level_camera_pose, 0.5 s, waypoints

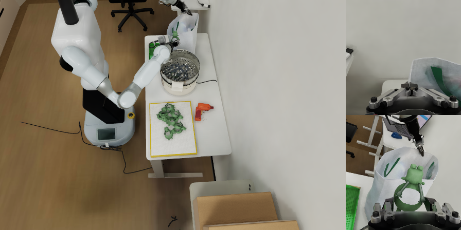R 18 1084 1140, 28 45 85, 92 -38 -10, 58. L 148 1114 1460, 73 68 7, 6 3 -100, 3. Camera 1415, 0 89 45, 100 0 0
R504771535528545585592462490058 L537779615573568507506503400003

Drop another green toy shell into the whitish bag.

R505769574534527590593474473017 L537779615573569507506503400000
